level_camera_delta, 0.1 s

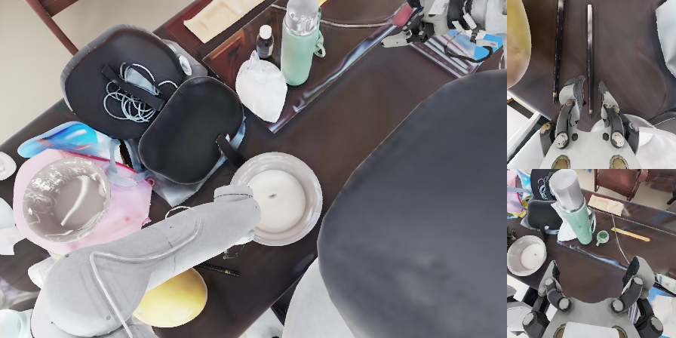R 278 624 466, -74 59 34, 43 2 90, 121. L -106 910 52, -29 95 -10, -6 9 99, 22. Camera 945, 0 97 24, 100 0 0

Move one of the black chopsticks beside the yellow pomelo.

L501504498500500500499
